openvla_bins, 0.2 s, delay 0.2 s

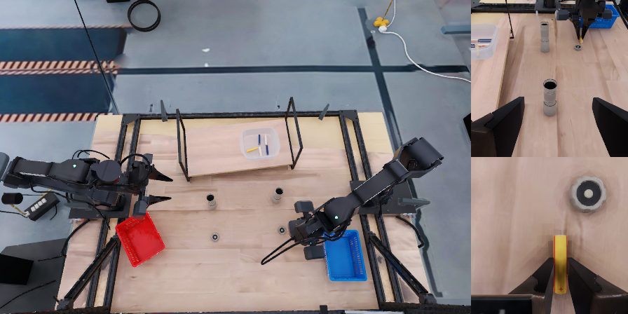R 222 267 970, -27 45 85, -11 -89 44, 9. L -204 97 847, 89 18 41, 2 90 -44, 53. Camera 1005, -1 -44 -90

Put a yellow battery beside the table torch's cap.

129 127 128 128 130 128 62 128 128 128 128 128 128 172
